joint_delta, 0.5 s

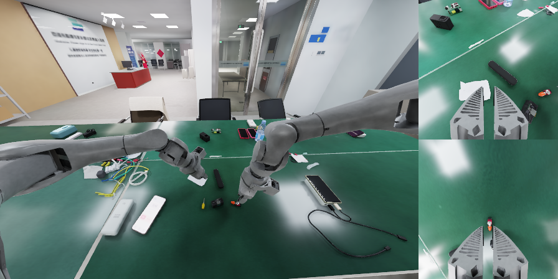R joints 53 -50 -122 -134 -78 58 26, 357 -122 72, 14 10 -99, -94 32 -10, 25. L joints -16 57 85 -122 -114 46 48, 485 63 73, 36 -25 -90, -57 -82 0, 30. Base. Camera 50 27 647, 81 0 -58, -1 -100 -1

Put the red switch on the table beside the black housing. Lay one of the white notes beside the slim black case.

done
